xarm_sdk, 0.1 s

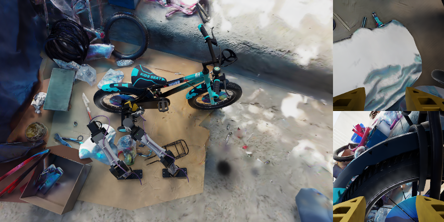R 454 130 404, 100 -7 -5, -8 -63 -77, 47. L 301 379 211, 31 19 -93, 52 -85 0, 37. Camera -23 4 1699, 31 -8 -95, -4 -100 7
right.set_servo_cartesian([454.2, 130.5, 404.4, -94.1, -39.1, -91.2])
right.set_gripper_position(429)
left.set_servo_cartesian([300.7, 378.7, 211.2, -180.0, -21.0, 31.6])
left.set_gripper_position(339)

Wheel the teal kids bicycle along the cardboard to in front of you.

right.set_servo_cartesian([440.8, 108.9, 374.2, -101.7, -44.0, -89.7])
right.set_gripper_position(418)
left.set_servo_cartesian([300.7, 378.7, 211.1, -179.9, -21.0, 31.7])
left.set_gripper_position(329)
